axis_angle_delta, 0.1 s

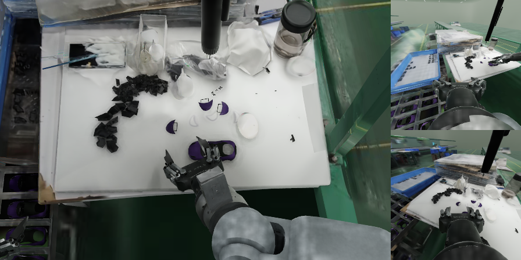R 444 29 64, 72 32 -61, 41 -91 1, 64. L 305 346 139, 78 -21 -59, -26 -97 0, 102. Camera 155 3 991, 33 0 -94, 0 -100 0

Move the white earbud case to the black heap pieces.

right position: 0.4 -3.5 0.0; rotation: 0.02 0.01 -1.00 3.1; gripper: 6.5
